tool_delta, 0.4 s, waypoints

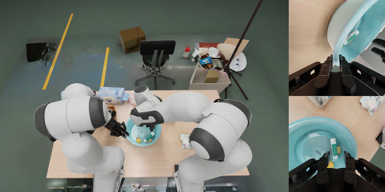R 45 1019 422, 17 95 -25, 57 -30 -76, 35. L -111 1054 383, 71 62 -33, 70 -62 35, 15. Camera 1147, 1 84 55, 100 -1 0

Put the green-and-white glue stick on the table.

R497493531501501499501 L500500500500500500485
